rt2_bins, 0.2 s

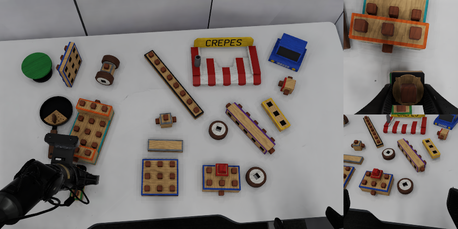R 101 -270 237, 84 17 -51, 15 -98 -9, 99. L 256 206 82, 29 -5 -96, -18 -98 0, 30. Camera 24 -13 940, 40 -2 -92, -6 -100 0

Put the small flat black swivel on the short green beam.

0 128 128 128 128 128 128 0 125 131 121 129 130 131 255
